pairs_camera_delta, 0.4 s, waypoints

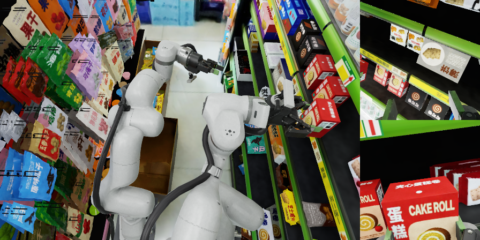R 419 -6 651, 99 12 -6, -13 84 -52, 73. L 199 -242 1051, 86 44 -26, 45 -43 78, 72. Camera 615, 1 -52 -85

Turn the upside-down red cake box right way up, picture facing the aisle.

R: position x=+44 y=+1 z=+3 rotation rx=+0.2 ry=-3.3 rz=-2.7 grip=-40 | L: position x=+0 y=+0 z=+0 grip=-1
